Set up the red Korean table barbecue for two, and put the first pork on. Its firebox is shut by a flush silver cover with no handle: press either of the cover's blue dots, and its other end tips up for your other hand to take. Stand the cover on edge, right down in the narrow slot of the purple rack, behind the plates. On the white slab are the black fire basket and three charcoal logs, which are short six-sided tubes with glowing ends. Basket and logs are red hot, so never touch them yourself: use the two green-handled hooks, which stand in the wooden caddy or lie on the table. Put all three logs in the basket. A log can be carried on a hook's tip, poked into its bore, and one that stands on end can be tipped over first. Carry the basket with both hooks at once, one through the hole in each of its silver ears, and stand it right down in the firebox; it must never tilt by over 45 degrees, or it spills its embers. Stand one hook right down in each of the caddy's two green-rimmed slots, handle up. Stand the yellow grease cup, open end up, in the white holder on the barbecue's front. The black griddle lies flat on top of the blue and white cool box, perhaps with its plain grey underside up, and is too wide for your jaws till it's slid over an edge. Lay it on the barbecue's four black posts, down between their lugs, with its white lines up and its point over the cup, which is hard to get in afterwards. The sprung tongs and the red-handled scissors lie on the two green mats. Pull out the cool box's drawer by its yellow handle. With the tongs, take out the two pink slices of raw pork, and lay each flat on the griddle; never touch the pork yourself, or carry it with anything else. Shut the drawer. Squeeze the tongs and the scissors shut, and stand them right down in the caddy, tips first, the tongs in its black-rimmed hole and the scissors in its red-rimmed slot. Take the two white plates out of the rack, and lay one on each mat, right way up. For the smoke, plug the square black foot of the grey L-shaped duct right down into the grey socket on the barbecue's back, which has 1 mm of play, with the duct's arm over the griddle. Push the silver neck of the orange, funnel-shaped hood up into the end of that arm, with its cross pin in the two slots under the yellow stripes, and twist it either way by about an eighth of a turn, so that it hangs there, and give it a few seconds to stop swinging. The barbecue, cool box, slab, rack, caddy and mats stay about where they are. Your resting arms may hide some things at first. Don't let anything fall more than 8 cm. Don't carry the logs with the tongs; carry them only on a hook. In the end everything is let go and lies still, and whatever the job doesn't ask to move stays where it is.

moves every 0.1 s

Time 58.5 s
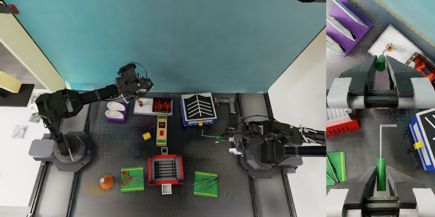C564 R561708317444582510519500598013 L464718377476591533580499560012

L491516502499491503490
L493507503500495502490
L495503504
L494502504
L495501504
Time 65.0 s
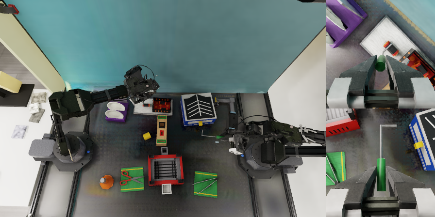C564 R561708317444582510519500598013 L471723377473592529575501566012

L500496501
hold
hold
hold
L499502501500506500490
L497502502500513500490
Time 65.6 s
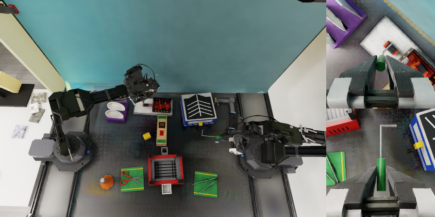C564 R561708317444582510519500598013 L471722377474592529578501563012

L493502504500521500490
L490502505500526500490
L489502506501529500490
L488503507501530500490
L487503508501530500490
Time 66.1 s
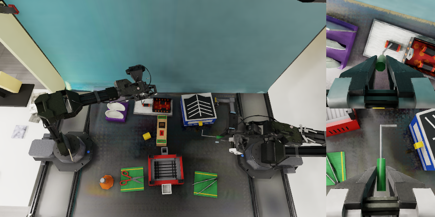C564 R561708317444582510519500598013 L469722378490592537597502522012

L487503509500529500490
L487503508500529500490
L487504506500529500490
L488505506500529500490
L488505506500528500490
